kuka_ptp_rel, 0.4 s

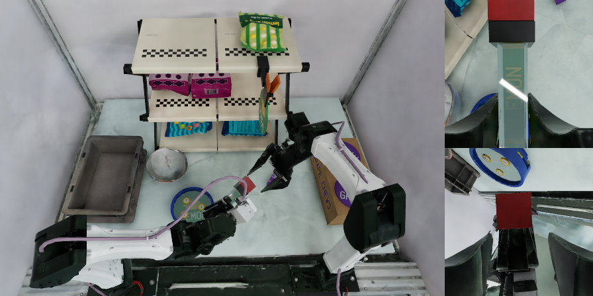R joints 15 94 81 -69 -38 54, 255 -107 188, -5 62 -78, -61 -64 -47, 63. L joints -77 79 41 5 -41 9, 198 -4 136, 79 -45 -41, -61 -62 -49, 28. Camera -129 18 925, 56 -2 -83, -2 -100 1

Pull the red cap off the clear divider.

R: PTP_REL {A1 0.05, A2 -0.14, A3 0.06, A4 -0.22, A5 -0.10, A6 0.15}
R: GRIP(64.3)
L: PTP_REL {A1 -0.13, A2 -0.04, A3 0.03, A4 -0.15, A5 -0.11, A6 -0.10}
L: GRIP(0.0)
